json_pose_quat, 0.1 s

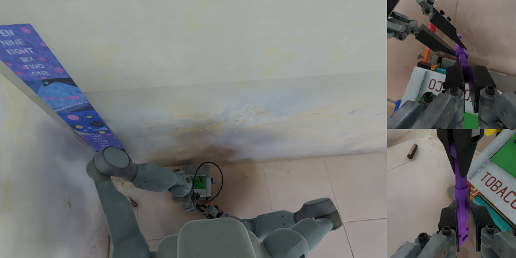R 239 6 168, 49 71 -50, 82 -57 0, 12. L 249 20 206, -15 -21 -97, -19 96 -18, 6. Camera 64 36 1572, 41 -3 -91, -8 -100 -1
{"right": {"position": [0.239, 0.006, 0.168], "rotation": [0.230, -0.767, -0.404, -0.442], "gripper": 0.012}, "left": {"position": [0.249, 0.020, 0.206], "rotation": [0.082, 0.088, -0.988, 0.101], "gripper": 0.006}}

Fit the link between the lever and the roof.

{"right": {"position": [0.240, 0.005, 0.167], "rotation": [0.231, -0.767, -0.403, -0.443], "gripper": 0.000}, "left": {"gripper": 0.018}}
